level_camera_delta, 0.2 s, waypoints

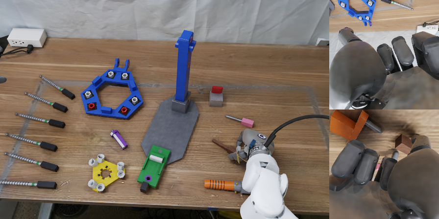R 231 837 481, -20 96 17, -61 1 -79, 39, tips -32 -142 236, -30 -193 238, -7 -141 131, 15 -145 126, 32 -144 124. L -425 543 556, 50 81 30, -36 -12 93, 88, tips -59 113 238, -60 214 237, -18 134 146, 1 139 144, 16 150 121. Camera 853, 0 79 61, 100 -1 0

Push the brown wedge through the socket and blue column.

R500506498499500500461t506488496i505515496l500500500 L500500500500501500502t500501500i501498500
